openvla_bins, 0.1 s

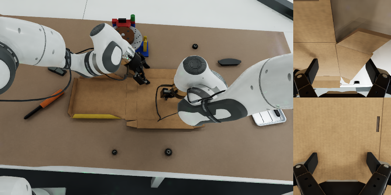R 133 5 957, -4 29 96, 100 2 3, 87. L 9 -104 1005, 54 41 73, 0 -87 49, 87. Camera 837, 4 -49 -87

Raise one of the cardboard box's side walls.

128 128 129 128 128 128 253 128 131 127 128 128 128 255
